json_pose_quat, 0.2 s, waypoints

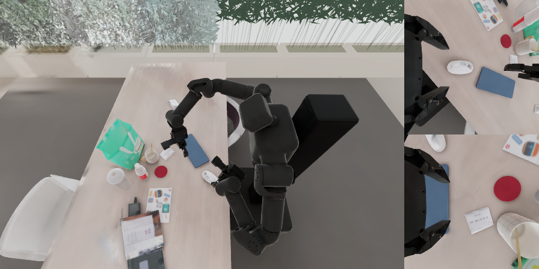R 459 -132 42, 0 0 -100, 56 -83 0, 108. L 209 73 86, 35 -24 -90, -57 -82 0, 108. Camera 280 528 1220, 3 -57 -82, -100 -5 0
{"right": {"position": [0.459, -0.132, 0.042], "rotation": [0.002, -0.957, -0.290, 0.002], "gripper": 0.108}, "left": {"position": [0.209, 0.073, 0.086], "rotation": [0.066, 0.931, -0.294, 0.208], "gripper": 0.108}}

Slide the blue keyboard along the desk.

{"right": {"position": [0.459, -0.134, 0.042], "rotation": [0.000, -0.957, -0.291, 0.003]}, "left": {"position": [0.209, 0.072, 0.086], "rotation": [0.066, 0.931, -0.293, 0.208]}}
